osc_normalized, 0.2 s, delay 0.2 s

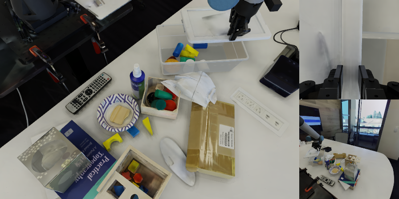R 585 432 140, 0 1 -100, 74 -68 -1, 18. Camera 716 -191 670, -30 34 -89, 74 67 1

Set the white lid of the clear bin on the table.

[0.000, -0.004, 0.044, 0.000, 0.000, 0.000, 1.00]
